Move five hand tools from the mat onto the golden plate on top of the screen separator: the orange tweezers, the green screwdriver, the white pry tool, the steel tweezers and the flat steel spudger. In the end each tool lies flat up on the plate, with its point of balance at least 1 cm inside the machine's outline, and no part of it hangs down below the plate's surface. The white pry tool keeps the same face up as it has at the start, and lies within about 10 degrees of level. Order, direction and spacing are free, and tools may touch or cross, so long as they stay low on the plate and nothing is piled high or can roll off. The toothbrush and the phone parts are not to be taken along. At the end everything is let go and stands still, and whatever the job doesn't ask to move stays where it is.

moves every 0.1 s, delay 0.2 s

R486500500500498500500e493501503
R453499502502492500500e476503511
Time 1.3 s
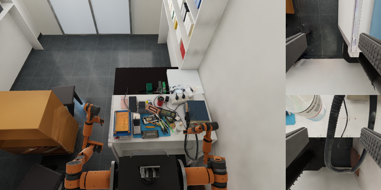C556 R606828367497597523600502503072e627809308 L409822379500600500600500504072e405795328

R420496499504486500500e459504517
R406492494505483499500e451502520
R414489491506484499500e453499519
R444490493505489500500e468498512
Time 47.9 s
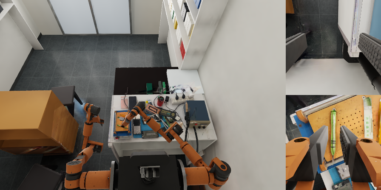C556 R462819382465593512532500595018e555773340 L409822379500600500600500504072e405795328

hold
R509503505499502500500e507504502
R536513519497507500500e524512506
R571526533495513498500e545522509
R603537539494518496500e563529508
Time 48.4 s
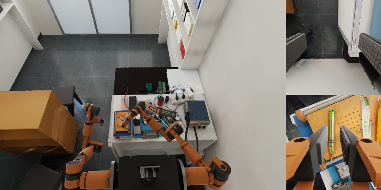C556 R468820385465593512536502593018e562776342 L409822379500600500600500504072e405795328

R627545537493522494500e577533503
R641548527493523492500e584531495
R642544513494521491500e584528487
R629536501495519492500e575521481
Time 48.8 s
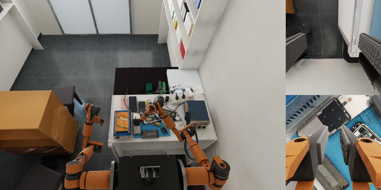C556 R510836400475596512559505580018e585786344 L409822379500600500600500504072e405795328

R603526494496515493500e559514481
R563515494497509495500e535507488
R524506498499503498500e513502496
R504501499
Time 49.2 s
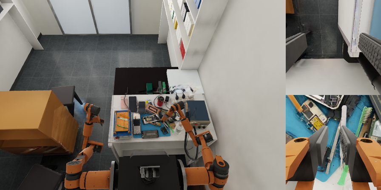C556 R561850402490599509578502562018e613794339 L409822379500600500600500504072e405795328

hold
hold
hold
R500505500
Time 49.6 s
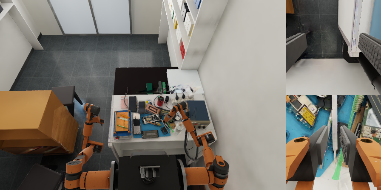C556 R562850402490599510578502562018e615795338 L409822379500600500600500504072e405795328

R500509501
R500510501500498500500
R500510501
R500509501
R500509501
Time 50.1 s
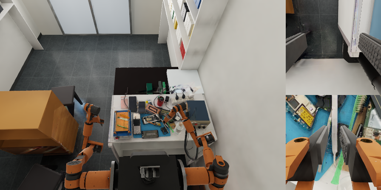C556 R562853402490599510577502563018e615795337 L409822379500600500600500504072e405795328

R500506500
R500505500
R500506500
R500505500
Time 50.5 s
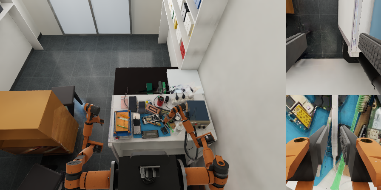C556 R561856403489599509577502563018e615796336 L409822379500600500600500504072e405795328

R500503500
R500501500500499500495
R500500500500499500495
R500501500500500500495
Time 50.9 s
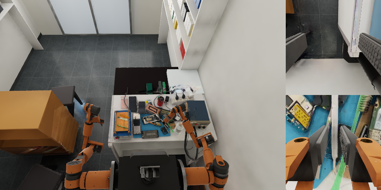C556 R561857402489599509577502564018e615796336 L409822379500600500600500504072e405795328

R500501500500500500494
R500500500500500500495
R500500500500500500495
R501501500500500500495
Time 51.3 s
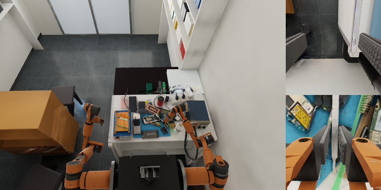C556 R561857403489599509577503564011e615796336 L409822379500600500600500504072e405795328

R501501500500500500495
R500501500500500500495
R500501500500500500507
hold
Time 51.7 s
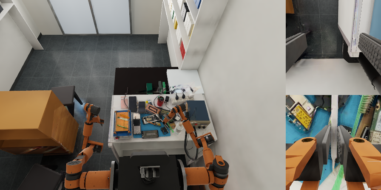C556 R561857403489599509577503564010e615796336 L409822379500600500600500504072e405795328

R501494500
R501488500
R500491500
R500491500e495499502
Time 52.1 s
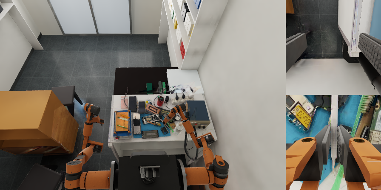C556 R561856402489599509577502564010e615796336 L409822379500600500600500504072e405795328

R500488500e495498503
R499491500
R500497500
hold
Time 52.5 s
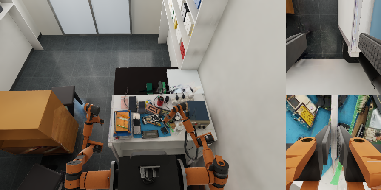C556 R561852402489599509577503564010e614795337 L409822379500600500600500504072e405795328

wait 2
R488497502500498501500e493498504
R455488508502494504500e476492512
R414475511504488507500e454485520
R382463508506483509500e437477524
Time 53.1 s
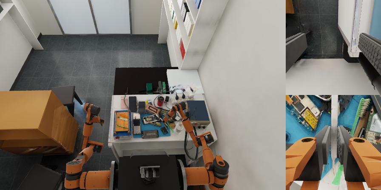C556 R554850403487599509575504566010e607793340 L409822379500600500600500504072e405795328

R365453499507480509500e427469522
R362449486507479508500e423464515
R368449473507479507500e425463507
R387454466507481506500e435466499
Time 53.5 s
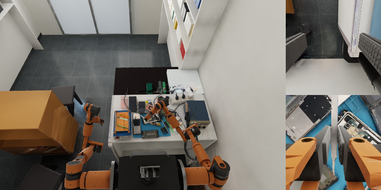C556 R507834402472595512556506583010e585784346 L409822379500600500600500504072e405795328

R415465467506485504500e451473495
R450480477504491502500e471483495
R481492491502497501500e489494498
R497499499
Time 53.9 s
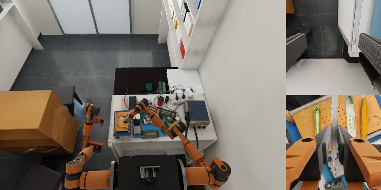C556 R463816387461591512532502595010e560771345 L409822379500600500600500504072e405795328

hold
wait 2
R500505500
R499510500500499499500
R499512500499499498500
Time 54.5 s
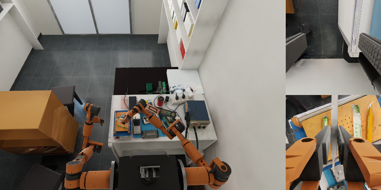C556 R462816387461591512532501595010e558770345 L409822379500600500600500504072e405795328

R499511500
R499511500e494505493
R499511500500500499500e493505492
R500512499
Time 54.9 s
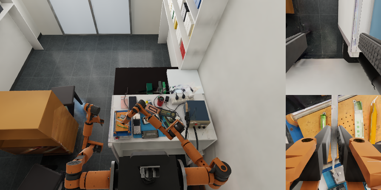C556 R462821387463592512531501595010e558770344 L409822379500600500600500504072e405795328

R499511500500500499500
R500511500
R500510500
R500508500
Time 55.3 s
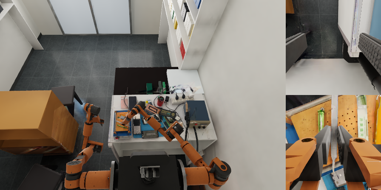C556 R462826387464592512532501595010e556772342 L409822379500600500600500504072e405795328

R500505500
R500502500500500500514
R500501500500500500507
Re496501497
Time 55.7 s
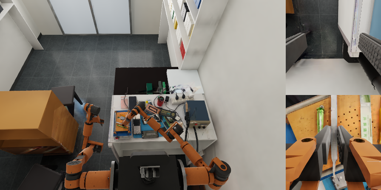C556 R461829387464592511532501595013e556773341 L409822379500600500600500504072e405795328

hold
hold
hold
R500494500
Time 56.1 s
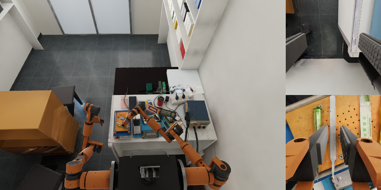C556 R462829388464592512532500595018e556774340 L409822379500600500600500504072e405795328

R500488500
R501491500
R500491500
R500487500
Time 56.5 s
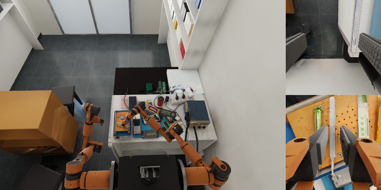C556 R462827388464593512532500595018e555773341 L409822379500600500600500504072e405795328

R500490500500500501500
R500491500
R500488500501500501500
R500491500e498502497
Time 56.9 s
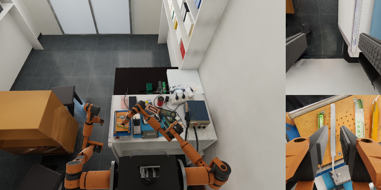C556 R462822387464592512532500595018e555772342 L409822379500600500600500504072e405795328

R500491500500500501500e497501497
R500488500
R500491500500500501500
R500497500
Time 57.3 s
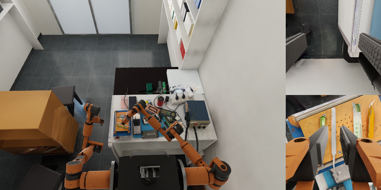C556 R462817387462592512532501595018e555771342 L409822379500600500600500504072e405795328

hold
hold
hold
hold
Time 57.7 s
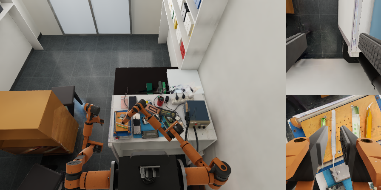C556 R462816387461591512531501595018e557772342 L409822379500600500600500504072e405795328

R506502506500502501500e505503501
R521506520501508502500e519511505
R543513537502515503500e537519508
R565521547503520503500e555527507
R584529547503524503500e569533503
R600536541503526503500e582535496
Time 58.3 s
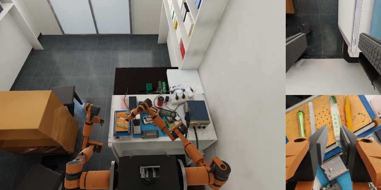C556 R478821402461589522550500586018e572779344 L409822379500600500600500504072e405795328

R606540526503525503500e588534486
R609541512503523502500e590529477
R604539497502520500500e586522470
R592535485501516500500e577515466
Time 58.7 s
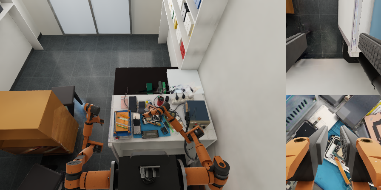C556 R521837415468586540579501561018e605791341 L409822379500600500600500504072e405795328

R575529478500513500500e565509466
R557522479500510499500e548503472
R534514486500505499500e528501482
R513505495e511500493
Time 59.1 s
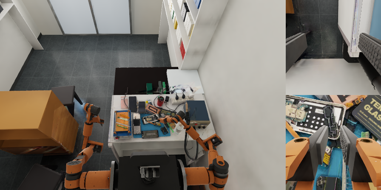C556 R553849409477586546590500544018e632797330 L409822379500600500600500504072e405795328

R502501499
hold
hold
hold
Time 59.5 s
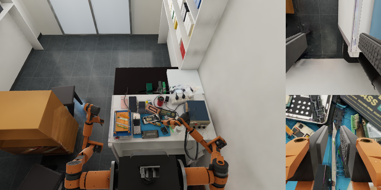C556 R556851407478586546590500543018e637797327 L409822379500600500600500504072e405795328

R501504501
R501510501
R501512500
R501511500
R501507500
R500506500
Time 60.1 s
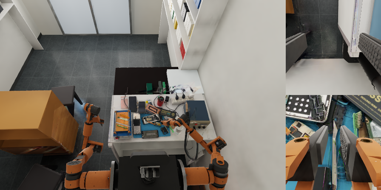C556 R556855407478586546590501543018e637798326 L409822379500600500600500504072e405795328

R500507500
R500505500
R500503500
R500501500500500500495
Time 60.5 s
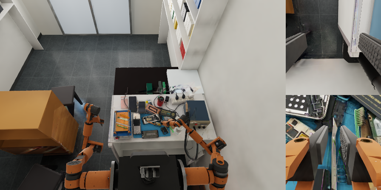C556 R556857407478586546590501543018e637799325 L409822379500600500600500504072e405795328

R500500500500500500495
R500500500500500500493
R500501499500500500494
R500501499500500500495
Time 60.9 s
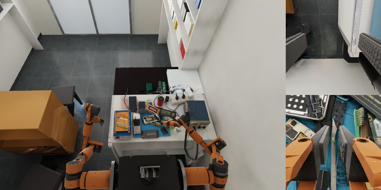C556 R556857408478586546590500543013e637799325 L409822379500600500600500504072e405795328

R500501500500500500495
R500500500500500500495
R501500500500500500495
R500496500500500500507
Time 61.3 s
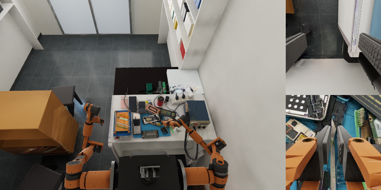C556 R556857408477586547590500543009e637799325 L409822379500600500600500504072e405795328

R500491500
R501489500
R500488500
R500488501
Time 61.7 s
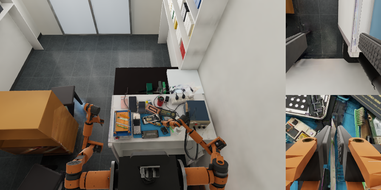C556 R556855407478586546590500543009e637798326 L409822379500600500600500504072e405795328

R500489501
R500494501
hold
hold
